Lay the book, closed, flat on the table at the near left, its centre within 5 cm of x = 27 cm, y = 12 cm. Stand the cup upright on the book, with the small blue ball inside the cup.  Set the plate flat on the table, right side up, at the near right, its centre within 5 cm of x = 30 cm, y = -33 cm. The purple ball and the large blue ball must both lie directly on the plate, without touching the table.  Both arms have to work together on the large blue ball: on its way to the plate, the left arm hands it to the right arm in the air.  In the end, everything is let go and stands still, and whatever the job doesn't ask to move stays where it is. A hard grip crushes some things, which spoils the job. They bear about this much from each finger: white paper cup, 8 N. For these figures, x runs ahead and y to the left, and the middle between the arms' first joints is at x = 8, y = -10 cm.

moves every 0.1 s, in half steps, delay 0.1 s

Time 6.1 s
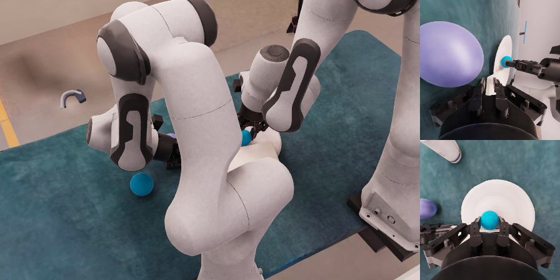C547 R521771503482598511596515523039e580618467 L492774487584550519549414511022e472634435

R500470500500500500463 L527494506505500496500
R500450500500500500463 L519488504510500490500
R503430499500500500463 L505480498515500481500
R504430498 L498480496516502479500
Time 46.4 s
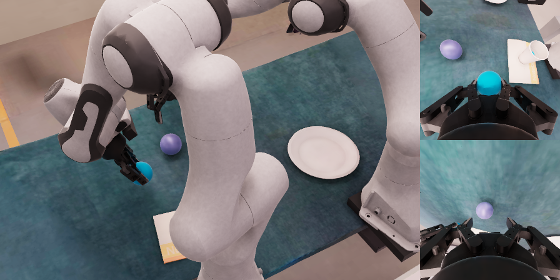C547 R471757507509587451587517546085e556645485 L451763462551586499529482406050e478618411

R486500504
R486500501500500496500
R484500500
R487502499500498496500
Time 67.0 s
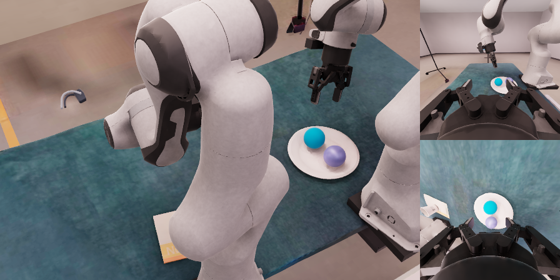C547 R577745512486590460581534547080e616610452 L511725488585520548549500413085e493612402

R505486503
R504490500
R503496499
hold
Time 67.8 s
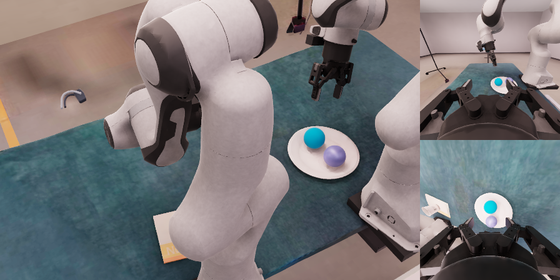C547 R577743513486590460581534547080e617610451 L511725488585520548549500413085e493612402

hold
hold
hold
hold
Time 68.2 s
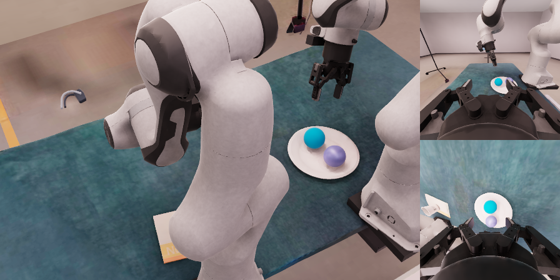C547 R578743513486590460581534547080e617610451 L511725488585520548549500413085e493612402

hold
hold
hold
hold
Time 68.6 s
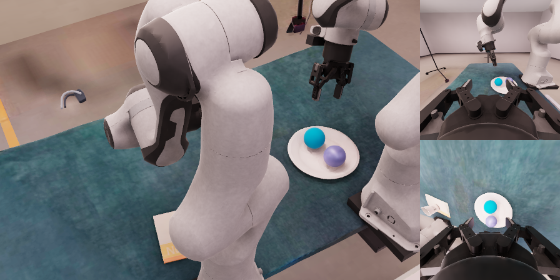C547 R578743513486590460581534547080e617610451 L511725488585520548549500413085e493612402

done
